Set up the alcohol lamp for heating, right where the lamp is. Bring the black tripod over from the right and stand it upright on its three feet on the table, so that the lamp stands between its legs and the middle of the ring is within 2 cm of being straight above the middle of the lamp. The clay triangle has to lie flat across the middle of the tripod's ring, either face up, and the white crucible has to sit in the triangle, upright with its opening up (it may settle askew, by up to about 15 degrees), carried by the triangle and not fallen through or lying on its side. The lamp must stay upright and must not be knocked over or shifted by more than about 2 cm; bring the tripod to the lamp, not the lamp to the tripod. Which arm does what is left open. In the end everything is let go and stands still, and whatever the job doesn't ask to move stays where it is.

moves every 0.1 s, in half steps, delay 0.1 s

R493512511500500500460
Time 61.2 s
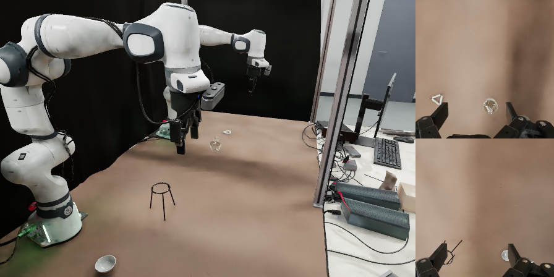C525 R488586411503600505467506406088e373532443 L565603628496600507471505404087e467534687

R484524523500500500460
R473540539500502500460
R464550553499502498464
R452554564499504498479
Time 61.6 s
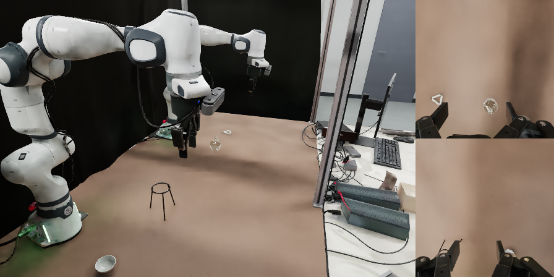C525 R487590413501600506467506406052e372532444 L565603628496600507471505404087e467534687

R443554570497506497489
R438552571497506497500
R437552566497506497500
R438554564495506497500
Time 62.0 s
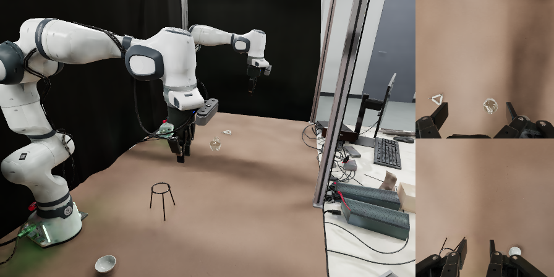C525 R482600422500600506465505406036e365531446 L565603628496600507471505404087e467534687

R440554563495506495500
R441556561495506495500
R441556561495506495500
R441554561495506497500
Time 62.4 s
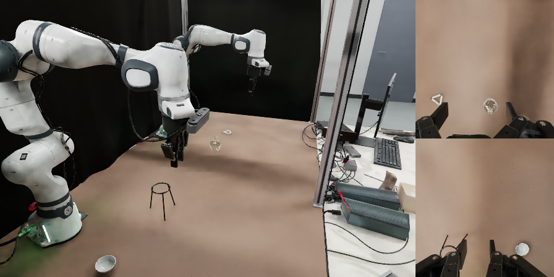C525 R476609431500600505463504407036e358530449 L565603628496600507471505404087e467534687

R443554562497506497500
R443552562497508495500
R445552560497508495500
R445552562497508495500
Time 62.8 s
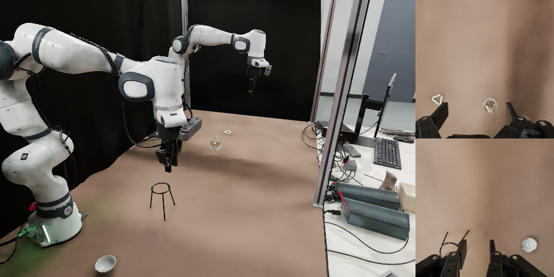C525 R469619440499600503461502408036e352530451 L565603628496600507471505404087e467534687

R444552564497506495500
R446552566500506494500
R448550567500508494500
R446550565500508494500
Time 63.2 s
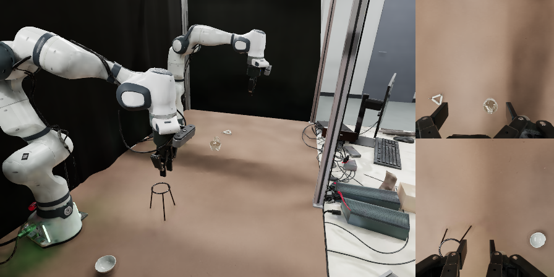C525 R463628449498600501460500409036e348530453 L565603628496600507471505404087e467534687

R447550563500508494500
R447550563500508494500
R449550563500508494500
R449550563500508494500
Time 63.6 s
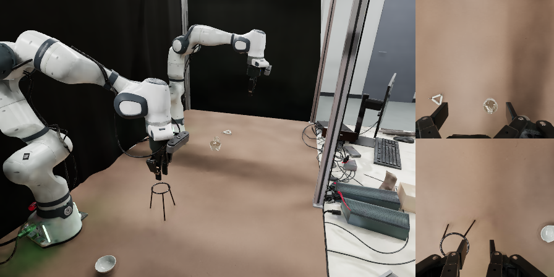C525 R456638458498600500457499410036e345530455 L565603628496600507471505404087e467534687

R449550561500508494500
R452548558502506494500
R455544553502506494500
R463532540502506494500
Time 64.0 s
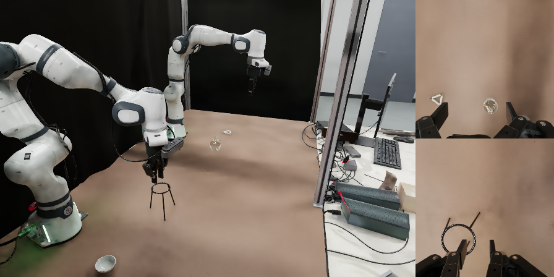C525 R450647467497600500455499411036e343531456 L565603628496600507471505404087e467534687

R471526532500504494500
R476520527500504494500
R479518524502504494500
R482516522502504494500
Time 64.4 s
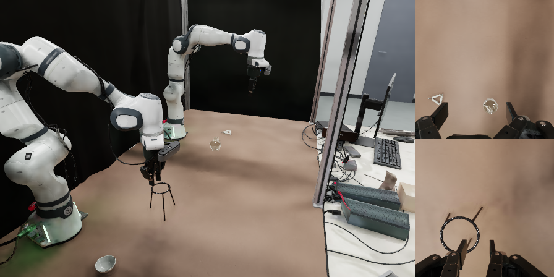C525 R446653471498600499455498411036e343531456 L565603628496600507471505404087e467534687

R485514519502504494500
R490512516502504494500
R492512514
R495514513
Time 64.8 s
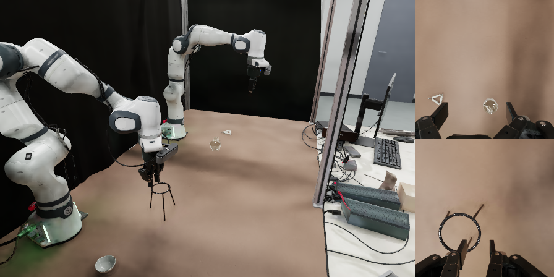C525 R445656472498600499454498411036e343531457 L565603628496600507471505404087e467534687

R495516511
R495512511
R497510512
R499506512
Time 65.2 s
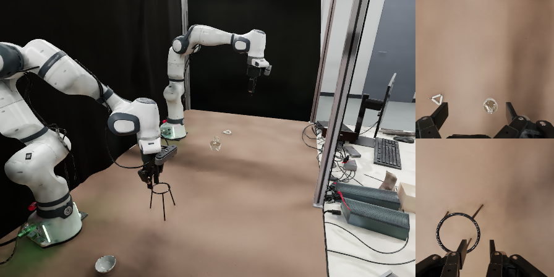C525 R444658472499600499454498411036e343531457 L565603628496600507471505404087e467534687

R500504515
R500502515
R500502515
R499502510
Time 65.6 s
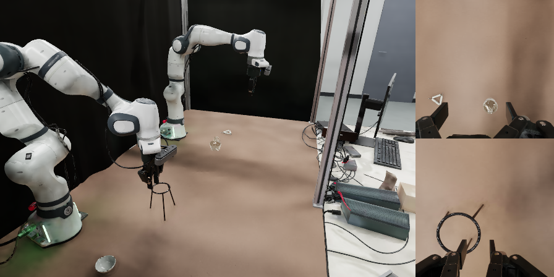C525 R444658473500600499454499411036e343531457 L565603628496600507471505404087e467534687

R498502506
hold
hold
hold
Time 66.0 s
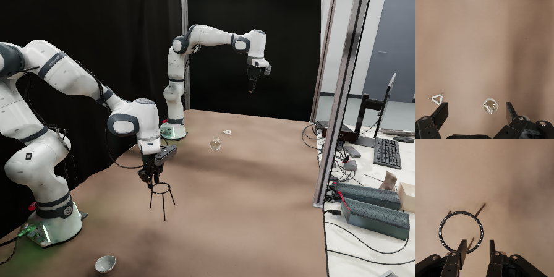C525 R444658474500600500453500412036e343531457 L565603628496600507471505404087e467534687

hold
R504512493
R507524487
R507524487
R505530487
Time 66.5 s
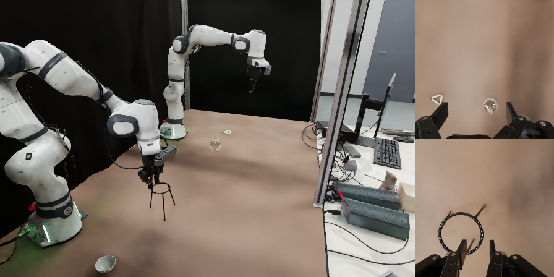C525 R444659474501600500453500412036e343531457 L565603628496600507471505404087e467534687

R507532487
R508530486
R508528486
R506526485
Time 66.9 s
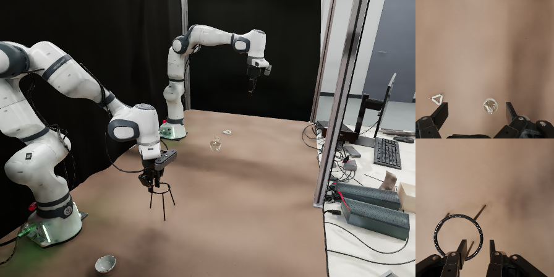C525 R445663474501600501453501412036e347530457 L565603628496600507471505404087e467534687

R505524487
R505524487
R505522487
R505516487
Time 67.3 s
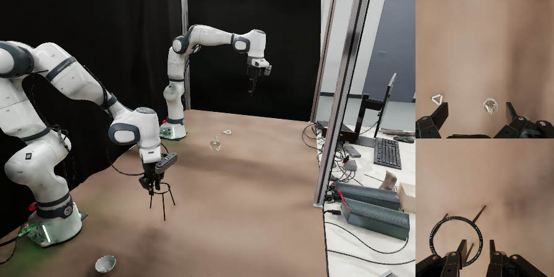C525 R445667474501600501452501412036e350530456 L565603628496600507471505404087e467534687

R505510487
R506506485
R506502485
R505502487
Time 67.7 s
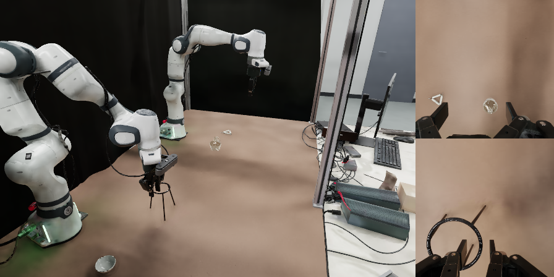C525 R445668473500600501452501412036e351530456 L565603628496600507471505404087e467534687

R504502491
R503500495
hold
hold
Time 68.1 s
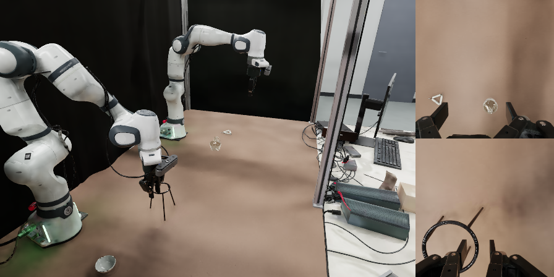C525 R445668472500600500453500412036e352530457 L565603628496600507471505404087e467534687

hold
R503498503
hold
hold
hold
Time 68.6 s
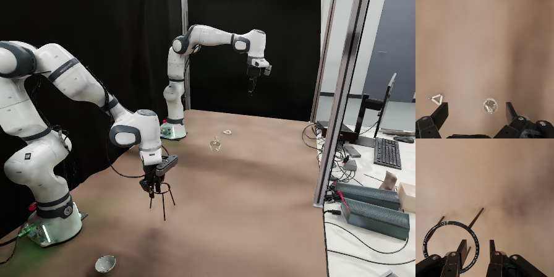C525 R445668472501600500453500412036e352530457 L565603628496600507471505404087e467534687

hold
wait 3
R498500499499500502464
R498500499499500502464
R498500499499500502465
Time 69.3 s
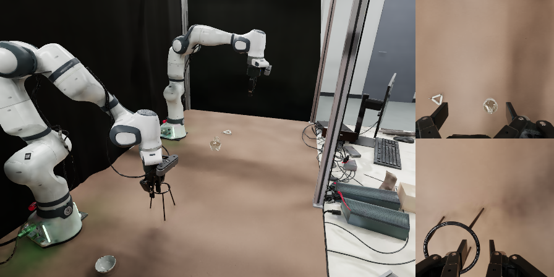C525 R446668472500600500453500412028e352530457 L565603628496600507471505404087e467534687

R498500499499500502480
R498500499499500502491
R498500499500500500491
R498500499500500500491
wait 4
R498480499
R498462499
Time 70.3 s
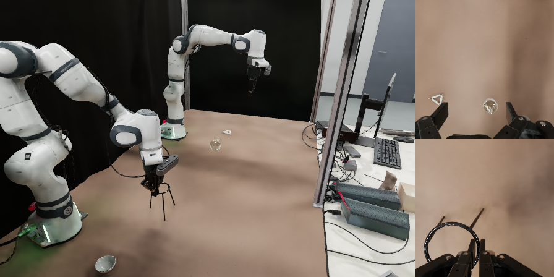C525 R446668472500600500453500412009e352530457 L565603628496600507471505404087e467534687

R507440512
R516420525
R529422547
R536434567
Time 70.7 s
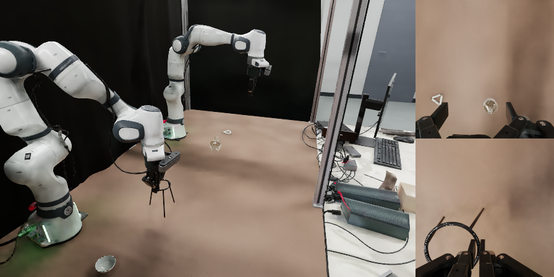C525 R447663474497600500454498411009e352530457 L565603628496600507471505404087e467534687

R538456584
R540472591
R544488594
R550500595
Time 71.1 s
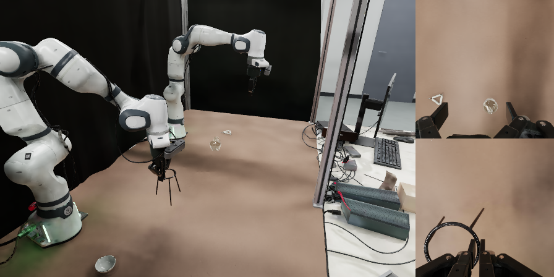C525 R452656484501600499454499411009e352530458 L565603628496600507471505404087e467534687

R554506596
R555508597
R557508597
R557506599
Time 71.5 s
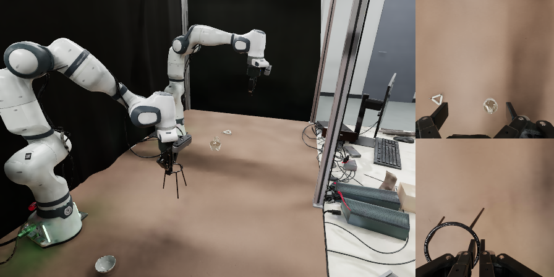C525 R459657497501600498454499411009e362531459 L565603628496600507471505404087e467534687

R554510596
R549512591
R537510572
R530516559
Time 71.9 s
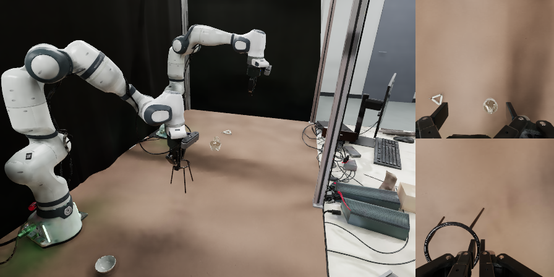C525 R466658509501600499454499411009e374533459 L565603628496600507471505404087e467534687

R524518550
R519516540
R514518535
R511520528
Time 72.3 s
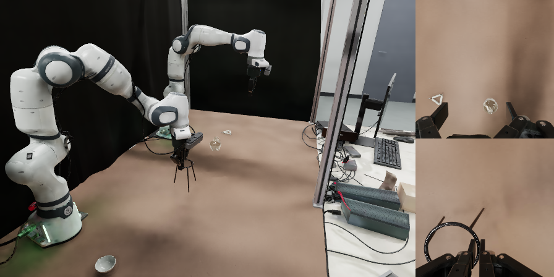C525 R469662514499600499453499412009e382535459 L565603628496600507471505404087e467534687

R510518523
R509518521
R510516519
R510512519
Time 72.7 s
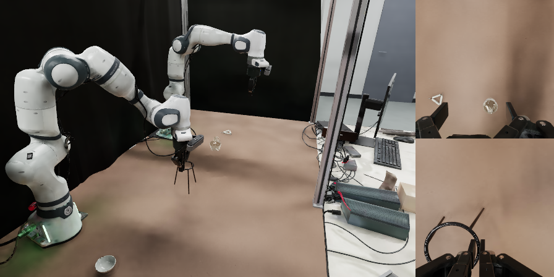C525 R469665515498600499453498412009e385536459 L565603628496600507471505404087e467534687

R508512517
R508510517
R508510517
R509510515
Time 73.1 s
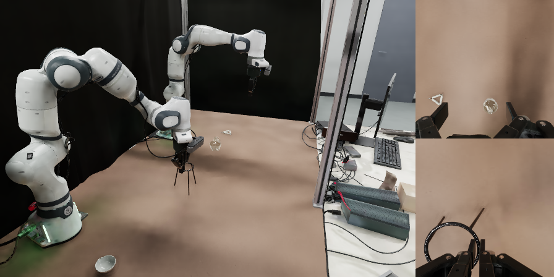C525 R469667515498600499453498412009e387537459 L565603628496600507471505404087e467534687

R509506515
R509504515
R509500515
R509500513
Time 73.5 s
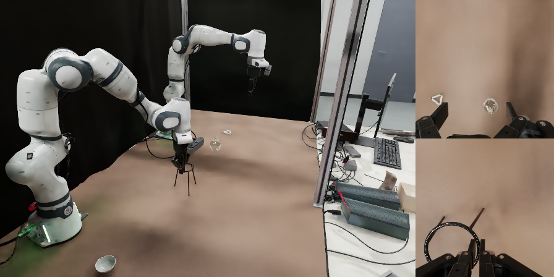C525 R469668516498600499454498411009e387537459 L565603628496600507471505404087e467534687

R509500513
R505500512
R502500507
hold
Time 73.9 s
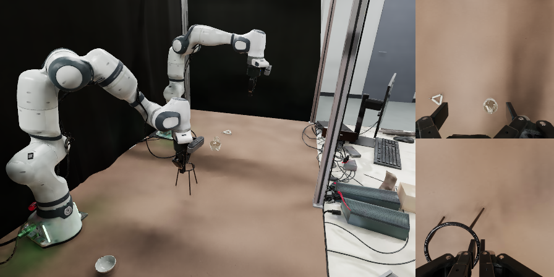C525 R470668517500600500453499412009e387537459 L565603628496600507471505404087e467534687

hold
hold
hold
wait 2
R500500500500500500521 L489506487500500500460
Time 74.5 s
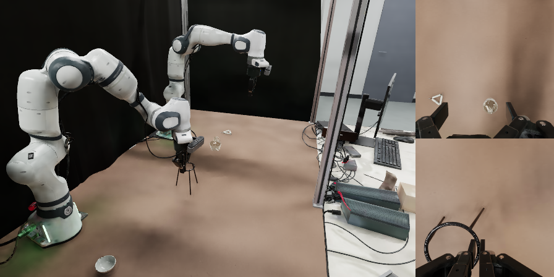C525 R470668517500600500453500412009e387538460 L565603628496600507471505404087e467534687

R500500500500500500521 L478512474500500500460
R500484500500500500521 L460520455500500500460
R498468499500500500511 L450526439498500499466
R492448490 L441528431499500498481
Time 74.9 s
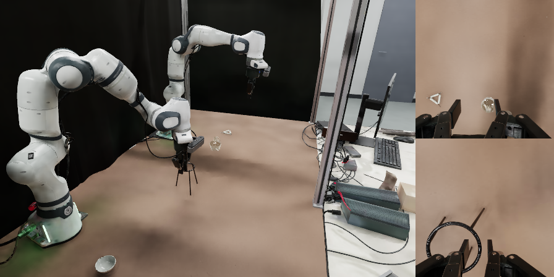C525 R471667518500600500453500412030e387537460 L562604624495600507470505405049e467534686

R483430477 L438528430497500497492
R465432452 L435526433
R452442432 L434524437497500497500
R440462414501498504540 L433522439
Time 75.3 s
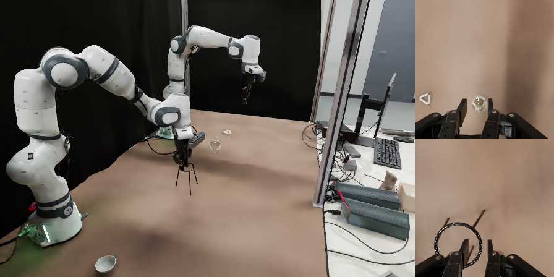C525 R472661516502600500452501412030e383536459 L554610613495600508468506405036e465534684

R431482406501498504540 L433522439497500497500
R428494403499498504540 L433520439
R429500405499498502540 L431522439495500497500
R433502408502498501533 L433522439
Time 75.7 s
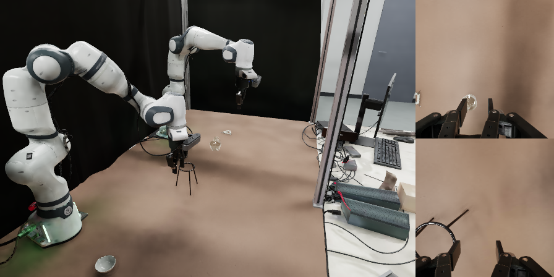C525 R466659504500600499453499412061e374533458 L545614603496600507466506406036e464534682

R436502411502498499521 L433522439494500498500
R439502410502498499509 L433522439
R438502412 L434522435494500498500
R440502412 L437524434
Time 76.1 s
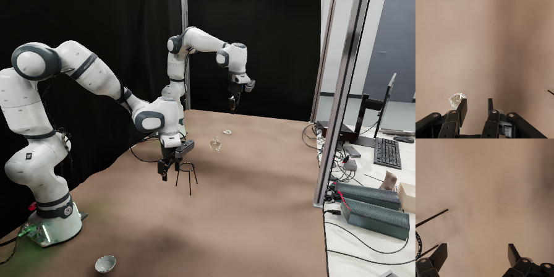C525 R459662492499600498453498412088e366531457 L536618593497600506464505407036e463534681

R440502414 L437528432496502499500
R440502414 L439530431
R440502414 L442532429496502499500
R441502417 L446534428
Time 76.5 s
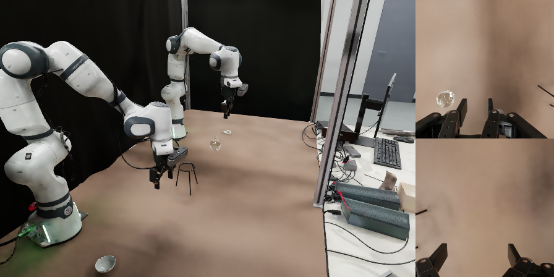C525 R453664480498600498453498412088e359530457 L526622583497600505463504407036e462534679

R441500417 L450534429
R441502417 L452534430499502498500
R441502417 L455532428
R442502419505500495500 L455530426499502496500
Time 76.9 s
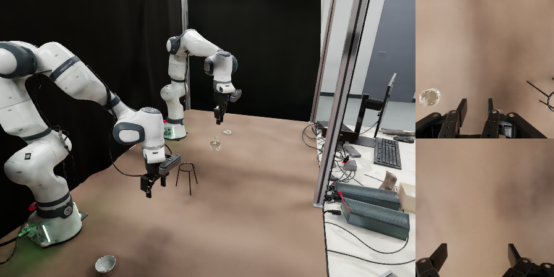C525 R447666468498600498453497412088e353530456 L516627573496600504461502408036e463536675

R442502419505500495500 L456526423497502495500
R442502421505500495500 L457526421497502495500
R442502421 L457526421497502495500
R444502421 L457526421499502496500
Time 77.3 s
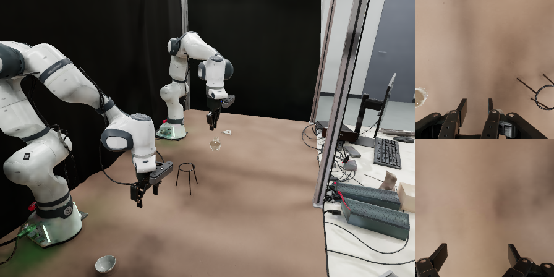C525 R440668456498600499453498412088e347530455 L507632564497600503460502409036e466538671

R444504421 L455528418499502498500
R444504421 L456528416497502497500
R444504420 L456528416497502497500
R442504419 L456528416497502497500
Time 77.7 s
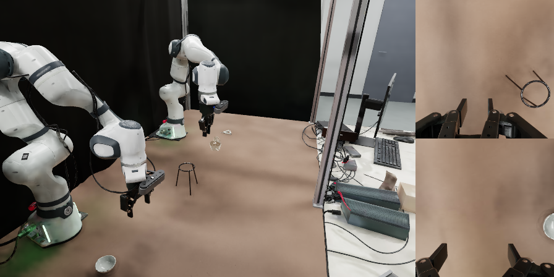C525 R434670445498600500452499412088e343531455 L498636554498600503458502409036e468541665

R443504417499496496500 L454526416497502497500
R443504417497496495500 L454526416497502497500
R444506420497496495500 L454528416497502497500
R444506420499496496500 L454528416497502497500
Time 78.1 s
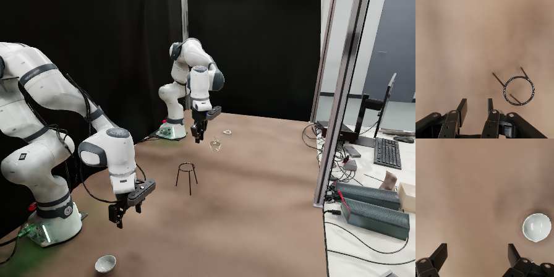C525 R428672433498600500452499412088e341531454 L489641544498600502456501410036e470546658

R444506421 L454528414497502495500
R444506421 L454528414
R446508422 L456528414499502496500
R447510426 L459530419
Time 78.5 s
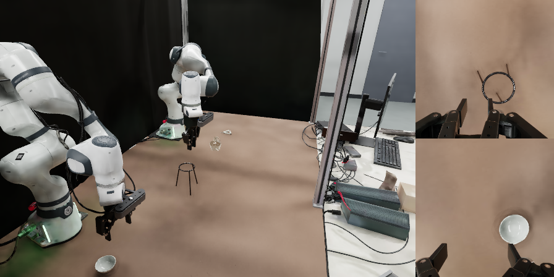C525 R422674421498600500452499412088e340531454 L480645533498600500454500411036e471552650

R451512436 L465530429
R459512450 L475524444
R464516462 L485522453
R471520470 L492518461
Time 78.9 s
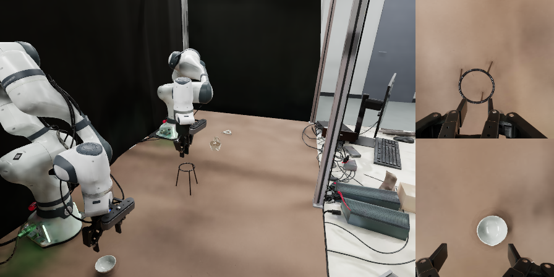C525 R416675411499600500452500412088e340531453 L472650524498600500452499412036e470559642

R474522475 L496514468
R474524479 L497512472
R476522481 L498510477
R481518487 L503504482
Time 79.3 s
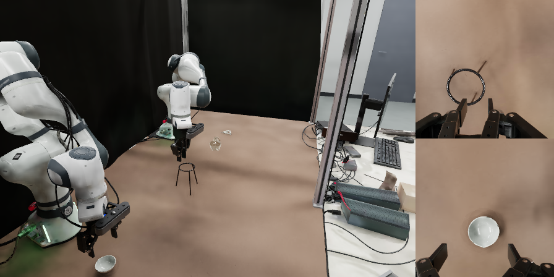C525 R414677407500600500452500412088e340531452 L469653520498600500452499412036e469563638

R484518492 L507506487
R487520495 L511510490
R487524495 L510514492502498494500
R485526496 L510516492
